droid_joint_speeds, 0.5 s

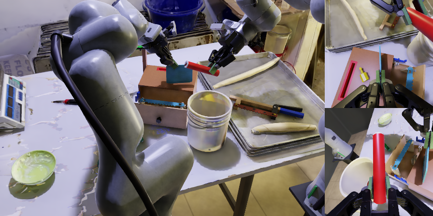R joints -3 21 6 -110 53 96 -108, 517 -80 243, -33 80 -50, 92 15 -37, 27. L joints 28 40 -50 -95 -12 123 97, 627 29 219, -15 -62 -77, -97 24 0, 4. Camera -482 407 966, 74 -22 -64, -29 -96 -1

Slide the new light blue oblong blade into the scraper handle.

[0.00, 0.00, 0.00, 0.00, 0.00, 0.00, 0.00, 0.99, -0.02, -0.01, 0.02, 0.00, 0.00, 0.01, -0.01, 1.00]
